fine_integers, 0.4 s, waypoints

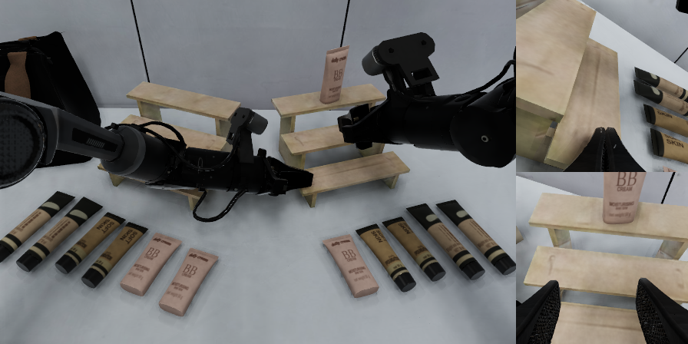R 454 -168 153, 78 33 -52, 41 -91 3, 51. L 434 -95 54, 18 -94 -28, -83 -30 47, 0. Camera 29 -13 439, 74 -2 -68, -1 -100 1
45377,-16847,15276,-25339,-5594,-14251,5125,43388,-9489,5388,17641,-8129,8533,0

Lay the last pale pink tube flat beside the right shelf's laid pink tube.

50528,-17799,18779,-21281,-5648,-17840,5200,43377,-9297,4300,18088,-8061,8366,78
